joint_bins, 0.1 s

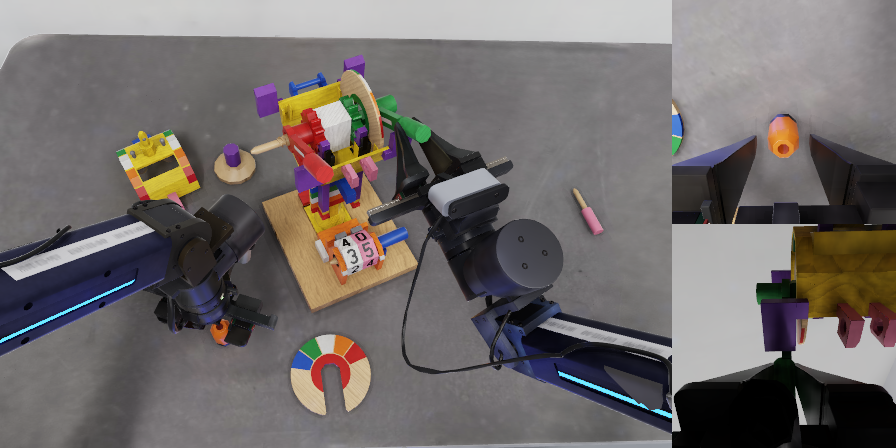R joints 32 86 33 68 7 -2, 375 -89 281, 88 42 24, -43 90 1, 18. L joints -34 95 61 -54 -1 -18, 231 142 42, -1 0 -100, 28 96 0, 45. Camera 8 -2 700, 51 -2 -86, 0 -100 2

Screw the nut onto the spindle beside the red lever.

128 128 128 128 128 128 0 128 129 126 131 128 128 133
